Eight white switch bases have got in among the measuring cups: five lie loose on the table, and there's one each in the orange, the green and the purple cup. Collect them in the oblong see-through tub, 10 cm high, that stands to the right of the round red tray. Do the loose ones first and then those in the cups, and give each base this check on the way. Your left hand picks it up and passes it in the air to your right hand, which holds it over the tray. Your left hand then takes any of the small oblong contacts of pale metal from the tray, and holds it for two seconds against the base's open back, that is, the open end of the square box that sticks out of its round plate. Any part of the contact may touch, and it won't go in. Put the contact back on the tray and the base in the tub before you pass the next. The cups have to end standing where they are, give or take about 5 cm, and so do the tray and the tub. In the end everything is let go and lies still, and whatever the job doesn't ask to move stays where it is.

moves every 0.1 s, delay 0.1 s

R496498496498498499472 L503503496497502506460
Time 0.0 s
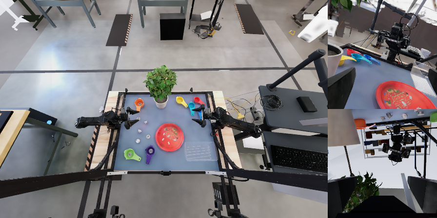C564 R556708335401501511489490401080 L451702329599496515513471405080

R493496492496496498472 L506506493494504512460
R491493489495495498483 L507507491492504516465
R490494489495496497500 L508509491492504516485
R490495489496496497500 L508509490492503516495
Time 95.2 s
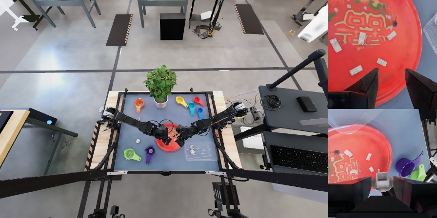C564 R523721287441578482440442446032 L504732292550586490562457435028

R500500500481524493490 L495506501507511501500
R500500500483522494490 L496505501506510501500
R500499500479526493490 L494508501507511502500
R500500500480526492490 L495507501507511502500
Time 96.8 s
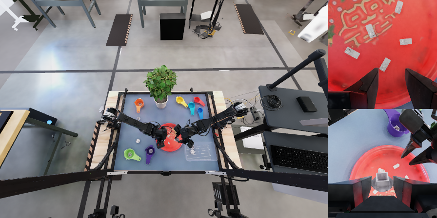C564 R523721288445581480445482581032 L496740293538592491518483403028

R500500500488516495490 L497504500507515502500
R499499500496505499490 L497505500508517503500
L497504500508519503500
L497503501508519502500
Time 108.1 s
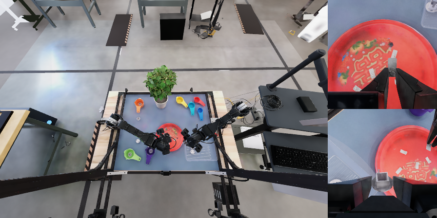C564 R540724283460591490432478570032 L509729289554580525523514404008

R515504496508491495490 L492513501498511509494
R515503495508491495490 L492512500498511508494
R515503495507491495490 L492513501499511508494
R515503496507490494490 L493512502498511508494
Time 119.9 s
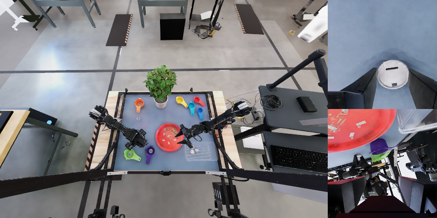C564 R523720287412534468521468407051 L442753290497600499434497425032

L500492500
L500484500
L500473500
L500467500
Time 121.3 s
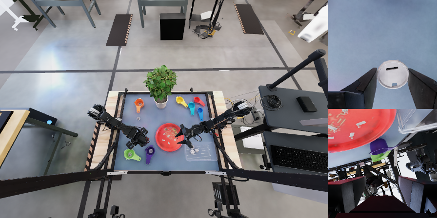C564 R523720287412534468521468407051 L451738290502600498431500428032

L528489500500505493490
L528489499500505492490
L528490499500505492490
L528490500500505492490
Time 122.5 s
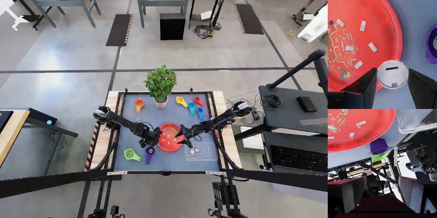C564 R523720287412534468521468407051 L484727289537593495421528446032

L528489500502506490490
L528489500502506491490
L528489500502505491490
L528489500502504491490
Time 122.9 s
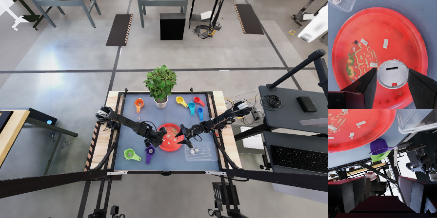C564 R523720287412534468521468407051 L495723289548587493421540454032

L528489500503504491490
L528488500503504491490
L528489500503504492490
L528490500502504493490
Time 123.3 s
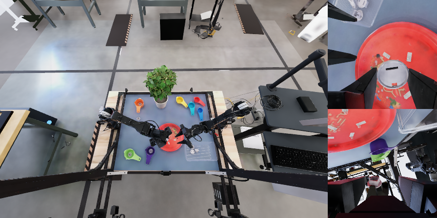C564 R523720287412534468521468407051 L507719289558581493424550459032

L527491500502504493490
L516495500502502496490
L514497500502501496490
L515498500502502496490
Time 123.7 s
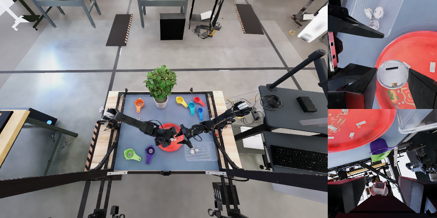C564 R523720287412534468521468407051 L515717288563577492426556463032

L512498500501502497490
L509500499500501498490
L510502499500500498490
L507502499
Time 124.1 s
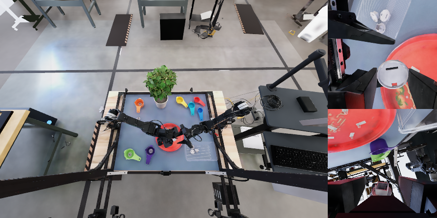C564 R523720287412534468521468407051 L520717288566575492428560465032

L505503500
L505504500
L504504500
L503503500
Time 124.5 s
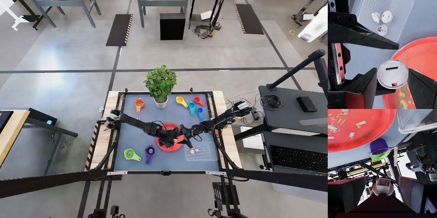C564 R523720287412534468521468407051 L521719288566575492428560465032

L503503500
L502503500
L502502500
L503502500
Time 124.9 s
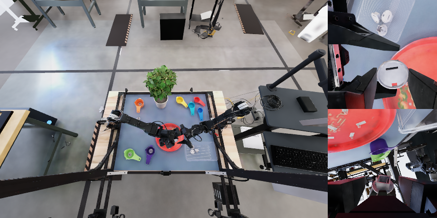C564 R523720287412534468521468407051 L522719288566575492428560465032

L504503500
L504504500
L502502500
hold
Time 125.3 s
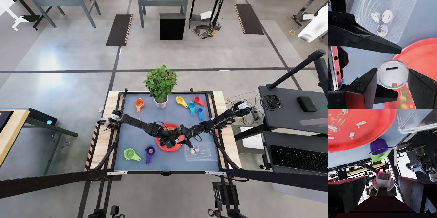C564 R523720287412534468521468407051 L524721288566575492428560465032

hold
hold
hold
R500499500500500500460
R500500500500500500460
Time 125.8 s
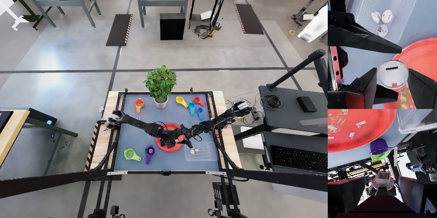C564 R523720287412534468521469407039 L523721288566575492428560465032

R500500500500500500461
R500500500500500500469
R500500500500500500469
R500500500500500500469
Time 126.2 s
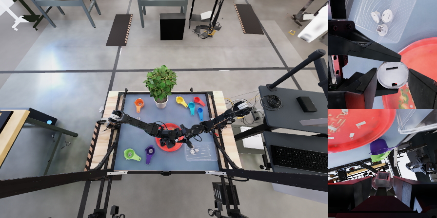C564 R523720287412535468521468407032 L523721288566575492428560465032

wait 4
L500500500501501500514
L501499501500500500512
L500500500500500500510
hold
hold
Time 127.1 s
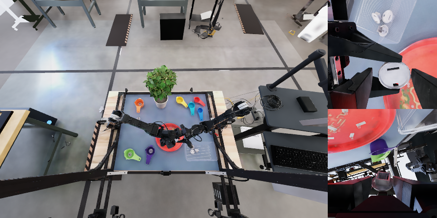C564 R523720287412535468521468407032 L524721288566575492428560466042

hold
L496496501
L491492501
L489490501
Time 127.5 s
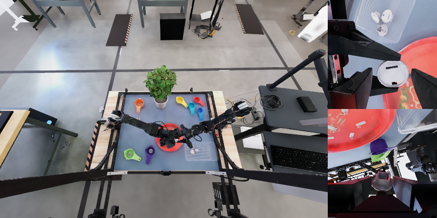C564 R523720287412534468521468408032 L522719288566575492428560466042

L489491502
L488497503498498502500
L486503502497496503500
L489505502497497503500
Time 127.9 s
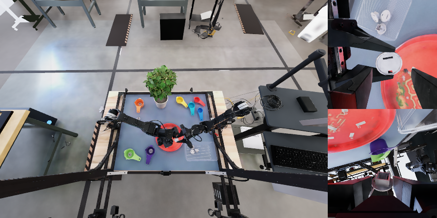C564 R523720287412534468521468408032 L517717289565576492428558463042

L491507503497496503486
L490509502495495504486
L489511502495494504491
L491509502496495503500
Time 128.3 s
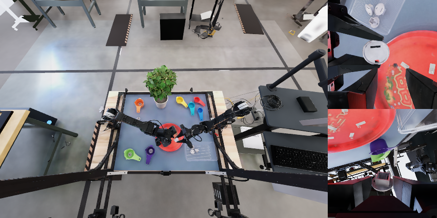C564 R523720287412534468521468408032 L513720290562578492428552455029

R500500500503500493490 L492509502496495504500
R500501500505500486490 L492511502495494505500
R501501500504500490490 L494507501496496503500
R501501500504500490490 L494508501496496503500
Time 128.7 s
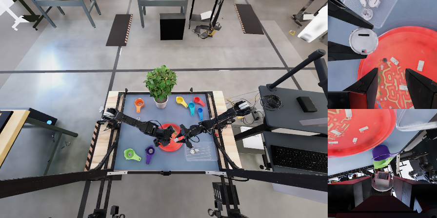C564 R523721287417547470517471406032 L510724290558581492429546446029

R501501500505500486490 L493510502495494505500
R501501500506500482490 L491511502494492506500
R501503501506500482490 L490512502494491506500
R501501501507500483490 L490513502494491506500
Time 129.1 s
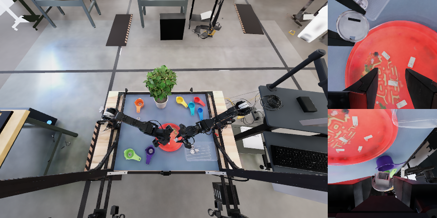C564 R523720287428565475512475404032 L507727291553584492432537437029

R502502500507500482490 L490513502494491507500
R501501500504500489490 L494507501497495504500
R500501500487516491490 L495508501497494504500
R500502500473533490490 L493510501496492505500
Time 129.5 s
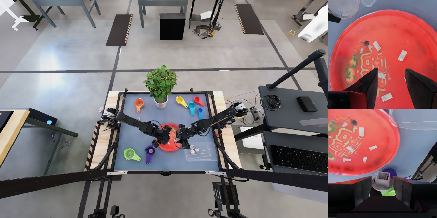C564 R523721287439577479502475403032 L504730291549587492436529429029

R500501500480526492490 L494507501496494503500
R501501500482524493490 L494507502497495503500
R501500500478528492490 L493509501497494505500
R501501500479526492490 L495507502497494504500
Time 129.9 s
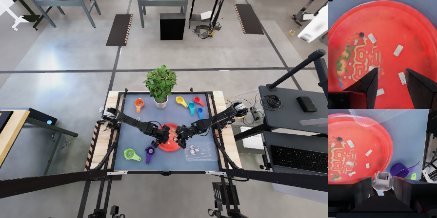C564 R523721287440577481458449425032 L501734292544589492442522421029

R500501500481524493490 L495508501497494504500
R500501500481525492490 L495507501497495503500
R501501500479527492490 L494508501497494504500
R500500501487516495490 L496506501498496503500
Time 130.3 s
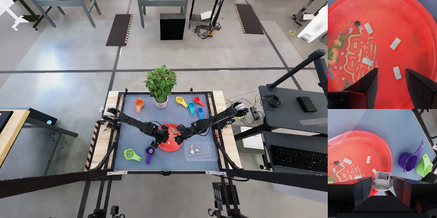C564 R523721287441579482432439460032 L499736292541591492448516416029

R501501501488514495490 L497505501498497502500
R500501500486518495490 L496505501498496502500
R500501499484521494490 L495505501499496502500
R501501499486518494490 L496505500498496502500
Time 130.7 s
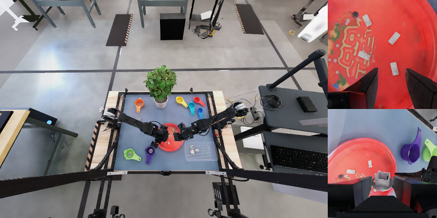C564 R523721288441579482421439489032 L498738292538592492453512413029

R501501500490512496490 L497504501499497502500
R501501501488514495490 L497504501499497502500
R500501500485519494490 L497504501498496503500
R500500500482523493490 L497504500498496503500
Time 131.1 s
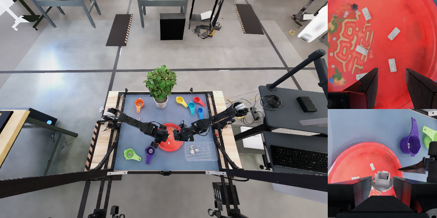C564 R523721288443580482418445517032 L496739293536593492456510411029

R500500499484520494490 L497504501498496503500
R500501500480525493490 L498504501498495503500
R500501500475532491490 L497505500498494504500
R501501501480527492490 L498503500498495503500
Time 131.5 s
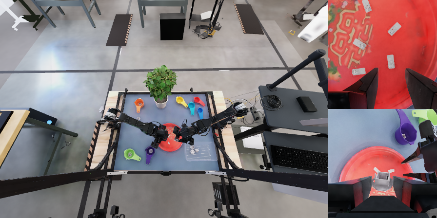C564 R523721288444580481428464559032 L495741293533594492462506407029

R501500500484520493490 L498503500498496502500
R500500500485518494490 L497503501498495503500
R500500500483521494490 L496504501498494504500
R500500500484521494490 L496504501498494504500
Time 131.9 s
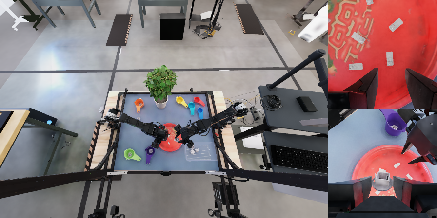C564 R523721289445581480447485584032 L494742293529595492469502405029

R500501500491512496490 L498503500499497502500
R501501500497504499490
hold
hold
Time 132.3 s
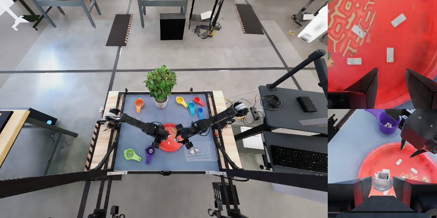C564 R523721289445581480456493590032 L494743293528596492472500404029

hold
hold
L505506499500500500491
L509512497500500500491
L508515497500500500494
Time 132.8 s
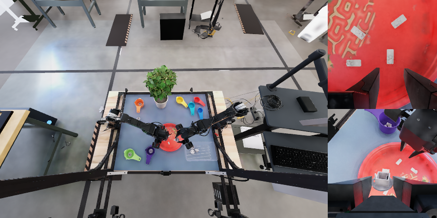C564 R523721289445581480456493590032 L495745293528596492472500404021

L506513498
L503511499
L500510499
L499508500
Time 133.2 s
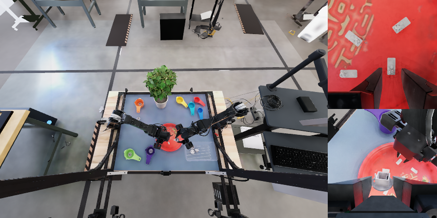C564 R523721289445581480456493590032 L497750292528596492472500404020

L499506500
L500505500
L500504500
L500503500500501500480
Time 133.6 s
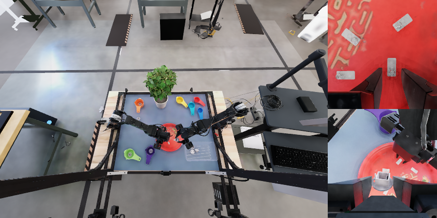C564 R523721289445581480456493590032 L497751292528596492472500404020

L499501500500501500480
L499501499500500500491
L499501500500500500494
L499501500500500500494
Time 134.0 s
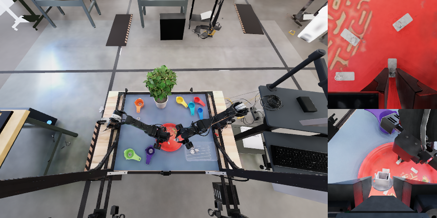C564 R523721289445581480456493590032 L497752292528596492471500404007

L499501500500500500494
L500489499501499499494
L503477499502497497494
L510463495505494490494
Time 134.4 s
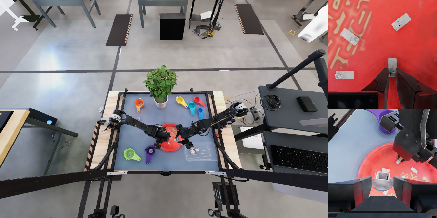C564 R523721289445581480456493590032 L497748292529595493473502404008

L516456493507491485494
L519453490507490483494
L521453490506489483494
L518459491506489483494
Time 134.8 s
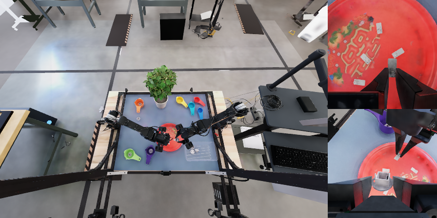C564 R523721289445581480456493590032 L505731288549587508487516402008

L516464493506490483494
L512473495506491483494
L510477496506491483494
L507483497506491482494
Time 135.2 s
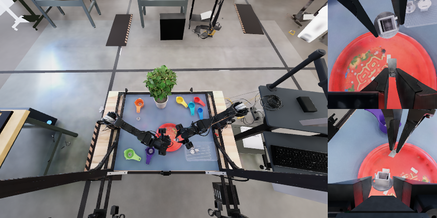C564 R523721289445581480456493590032 L510720286566572523504527404008

L506486499505491482494
L503492500503494489494
L501496501501498496494
hold
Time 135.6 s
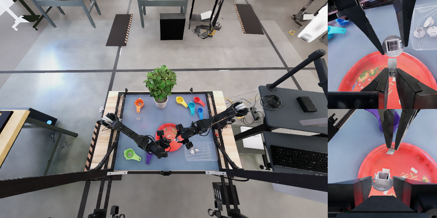C564 R523721289445581480456493590032 L512717285574559531515530406008

hold
hold
hold
L508497500497496496494
L516495501495492492494
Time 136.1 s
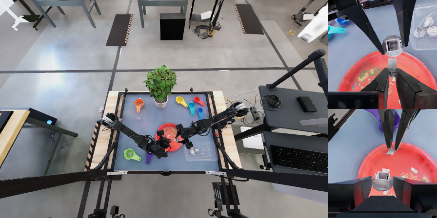C564 R523721289445581480456493590032 L513716285575558531517529406008

L513496501496494493494
L511498501496494492494
L511501502496493491494
L508502502497494494494
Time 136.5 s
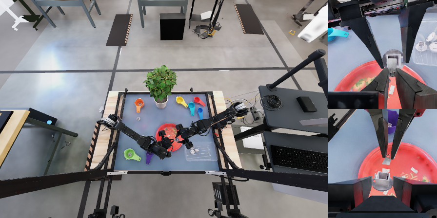C564 R523721289445581480456493590032 L518716286578551536529521407008

L506503502497495494494
L506503503496495493494
L504504502497496495494
L502503502499498498494
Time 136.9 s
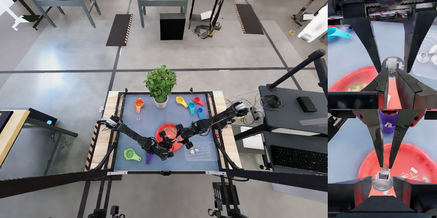C564 R523721289445581480456493590032 L521717286580546539537514408008

L502504502
L502503501
L502502501
L502503501
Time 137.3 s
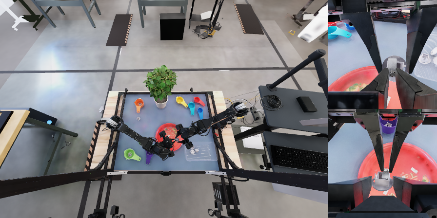C564 R523721289445581480456493590032 L521718287580546540537514408008

L503504501
L503505502
R499498500 L502503501
R498499499
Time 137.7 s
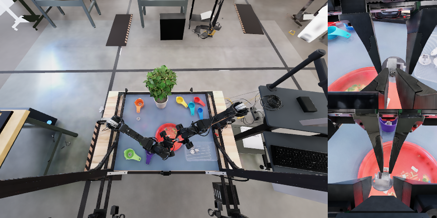C564 R524722289446582480456493590032 L522719287580546539537514408008

R499498499
L500502501
hold
L500502501
L500502501
L500502501
L500502501
L500502501
L500502501
L500502501
L500502501
L500502501
L500502501
L500502501
L500502501
L500502501
L500502501
L500502501
L500502501
L500502501
L500502501
L500502501
L500502501
L500502501
L497497499
L493493497
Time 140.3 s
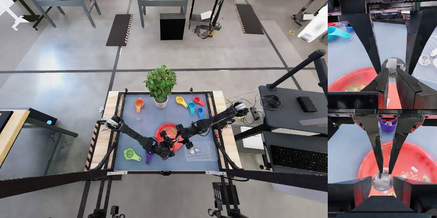C564 R524722289445581480456493590032 L522718287580546539537514408008

L495495498
R501502500 L493500499500501502494
R501504500 L490503500500502503494
R506502497502498498490 L489507501499503505494
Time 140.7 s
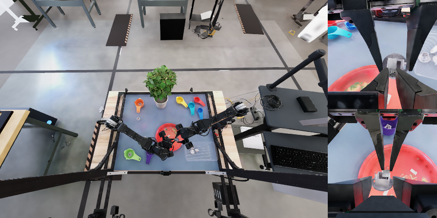C564 R523721288444581480456493590032 L519718287579548539536515408008

R511500494503497497490 L490511501499504507494
R513498492504496498490 L491512502499504508494
R508499495503498499490 L494507501499502505494
R507499496504497499490 L495507501499503506494
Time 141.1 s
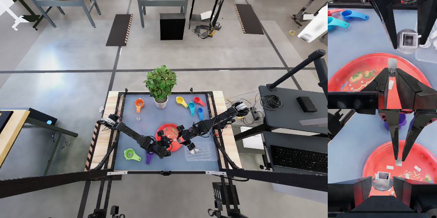C564 R527720286448583481452490587032 L515722287576556534530517406008

R510498495505495498490 L494509502499505508494
R513498492505494497490 L492512502499506509494
R510498493504495497490 L493510502499505508494
R510498493505495497490 L493510502499505508494
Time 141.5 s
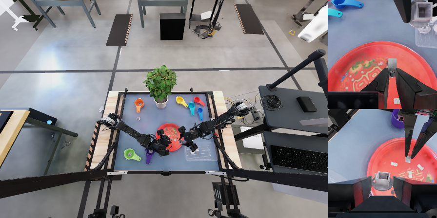C564 R531719283452586482446487583032 L512726288571564528522518404008

R512499493506494497490 L492511502499506510494
R513499493506493497490 L492512502498507511494
R508500496504496498490 L495507501499505507494
R507499496504495498490 L495507501499505506494
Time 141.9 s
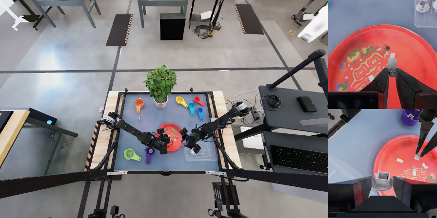C564 R535719281456588485440483578032 L509730289564573522513518403008

R510500494506493497490 L493510501498506508494
R513499492507492496490 L491513502498508511494
R508500495504495497490 L495507501499505507494
R508502495504495497490 L495506501499505506494
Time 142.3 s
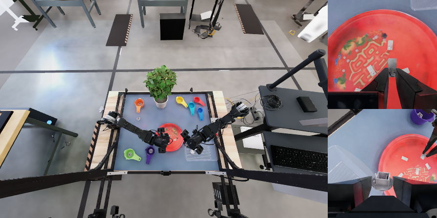C564 R539718278461591488432480571032 L506734290556581515502517401008

R510503494505493496490 L494510501498507508494
R513503492506490496490 L492513502497508510494
R508502496504494497490 L495508501498505506494
R507504496504494497490 L495508501498505506494
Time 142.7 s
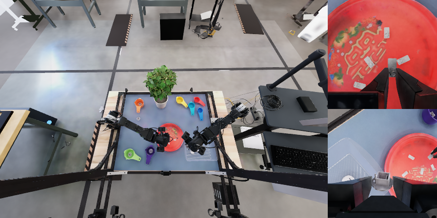C564 R543719276466594490424479561032 L504737291548587508493513401008

R509507495505492496490 L493510501498507507494
R511508492506490495490 L491513502497508509494
R507505495504494497490 L495508501498505506494
R507505496504494497490 L495508500498504505494
